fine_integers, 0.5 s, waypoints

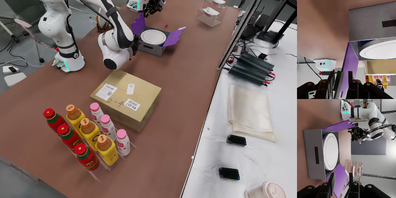R 422 -313 231, -9 97 -20, -1 20 98, 30. L 257 109 174, -10 -87 -48, 99 -12 1, 26. Camera 846 -1122 841, -22 55 -80, 90 44 6
42214,-31310,23074,1049,-23870,-19422,2990,25702,10927,17365,16853,14774,-9844,2572

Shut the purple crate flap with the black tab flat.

42213,-31312,23072,1069,-23882,-19416,2999,30429,11623,17478,12880,19041,-11668,2309
